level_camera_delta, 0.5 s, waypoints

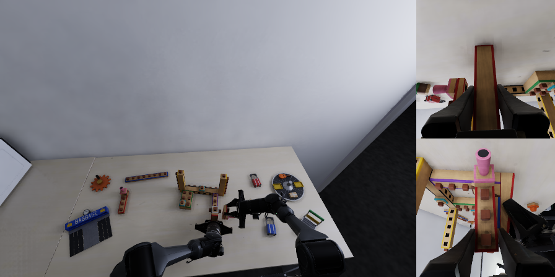R 113 823 328, -77 62 12, -9 8 -99, 31. L 49 888 290, 7 80 59, -99 1 10, 31. Camera 971, 2 72 69, 100 -2 0

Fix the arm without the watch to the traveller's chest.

R493505488493499502487 L505488506502501498487
